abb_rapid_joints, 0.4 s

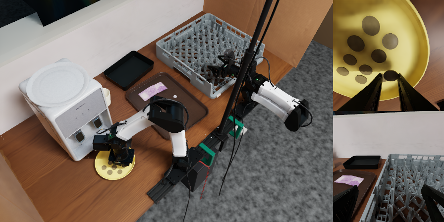R joints -1 1 1 -5 -8 1, 242 -233 188, 99 11 -8, 11 -99 -2, 93. L joints 42 97 52 -45 0 94, 197 440 35, 0 3 -100, -77 -63 -2, 23. Camera -302 672 1134, 42 -42 -80, -70 -71 1
T_ROB_R: MoveAbsJ [-0.8,1.0,0.9,-4.6,-7.9,1.0], vmax, fine, tool0;
T_ROB_R: g_MoveTo 93.4;
T_ROB_L: MoveAbsJ [42.2,97.4,52.5,-45.1,-0.3,93.6], vmax, fine, tool0;
T_ROB_L: g_MoveTo 22.9;

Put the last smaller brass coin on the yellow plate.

T_ROB_L: MoveAbsJ [42.6,99.7,50.8,-43.2,0.3,94.3], vmax, fine, tool0;
T_ROB_L: g_MoveTo 18.4;
